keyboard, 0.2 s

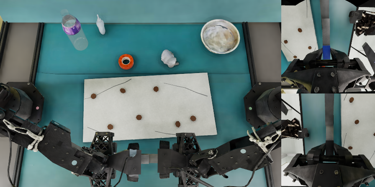R 95 708 1, -39 92 3, 0 -4 100, 25. L -92 685 0, 21 98 2, -2 2 -100, 27. Camera 792, -1 96 29, 100 1 0

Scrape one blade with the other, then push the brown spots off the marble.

R> x25 L> a10 f1 j1 x27
